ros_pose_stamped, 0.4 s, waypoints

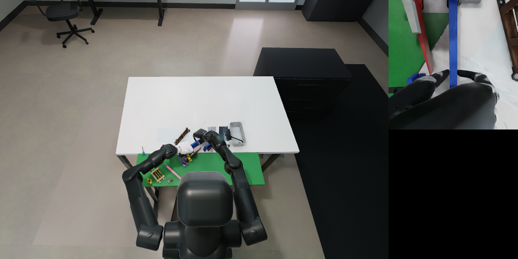R 602 -16 57, -9 14 -99, 85 53 0, 12, tips 3 95 165, 2 129 183, -10 96 122, -27 101 119, -48 106 117. L 486 47 85, 0 -5 -100, 48 -87 4, 14, tips -4 107 162, -3 143 171, 7 110 114, 24 113 115, 42 111 114. Camera -88 40 1249, 56 -3 -83, -4 -100 1
right_pose: {position: {x: 0.6017, y: -0.0160, z: 0.0572}, orientation: {x: -0.482, y: -0.872, z: -0.040, w: 0.072}}
right_gripper: {position: 0.0118}
right_thumb: {thumb_x: 0.0025, thumb_y: 0.0950, thumb_z: 0.1649}
right_index: {index_x: 0.0015, index_y: 0.1287, index_z: 0.1833}
right_middle: {middle_x: -0.0104, middle_y: 0.0959, middle_z: 0.1216}
right_ring: {ring_x: -0.0273, ring_y: 0.1012, ring_z: 0.1193}
right_little: {little_x: -0.0478, little_y: 0.1059, little_z: 0.1175}
left_pose: {position: {x: 0.4864, y: 0.0475, z: 0.0849}, orientation: {x: 0.968, y: 0.249, z: -0.005, w: 0.023}}
left_gripper: {position: 0.0137}
left_thumb: {thumb_x: -0.0041, thumb_y: 0.1067, thumb_z: 0.1621}
left_index: {index_x: -0.0029, index_y: 0.1427, index_z: 0.1706}
left_middle: {middle_x: 0.0066, middle_y: 0.1097, middle_z: 0.1142}
left_ring: {ring_x: 0.0243, ring_y: 0.1125, ring_z: 0.1154}
left_little: {little_x: 0.0423, little_y: 0.1106, little_z: 0.1136}

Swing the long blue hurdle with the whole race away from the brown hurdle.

right_pose: {position: {x: 0.5907, y: -0.0229, z: 0.0565}, orientation: {x: -0.518, y: -0.851, z: -0.044, w: 0.075}}
right_gripper: {position: 0.0000}
left_pose: {position: {x: 0.4847, y: 0.0476, z: 0.0849}, orientation: {x: 0.971, y: 0.237, z: -0.005, w: 0.022}}
left_gripper: {position: 0.0000}
left_thumb: {thumb_x: -0.0042, thumb_y: 0.1064, thumb_z: 0.1622}
